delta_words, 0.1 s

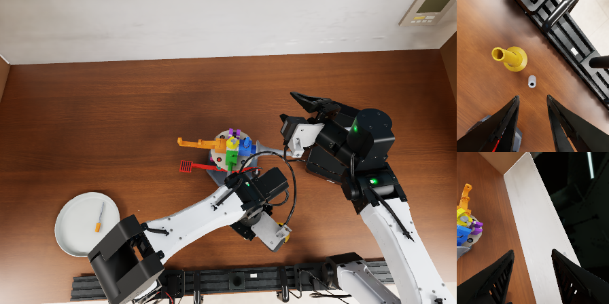R 138 571 332, -64 21 74, 26 -85 46, 57. L 70 807 107, 20 97 -17, -65 0 -76, 42. Camera 903, 0 93 37, 100 0 0

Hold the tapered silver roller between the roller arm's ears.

R down 1 tipaway 0 close 1 L right 0 tipaway 0 open 1
